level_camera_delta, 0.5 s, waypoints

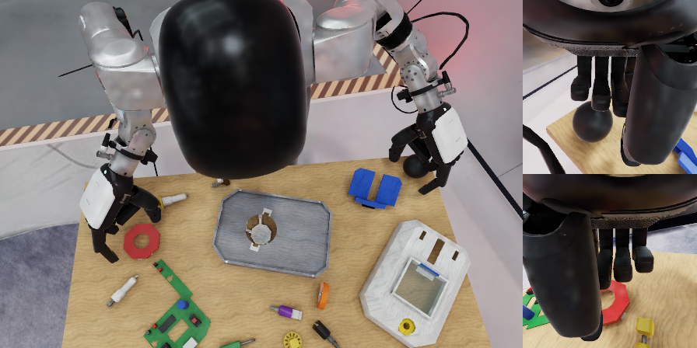R -263 673 147, 37 86 -35, -69 1 -72, 96, tips 11 57 192, -9 212 190, -14 78 131, -32 80 122, -51 87 115. L 337 668 294, -53 79 -31, -55 -4 83, 78, tips -49 -69 186, -70 -202 180, -50 -79 119, -66 -79 108, -83 -84 96. Camera 895, 0 92 40, 100 0 0

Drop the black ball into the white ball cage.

R500500500500500500506t500500500i500499500r500500500 L522496519500493493509t500500500i500500500
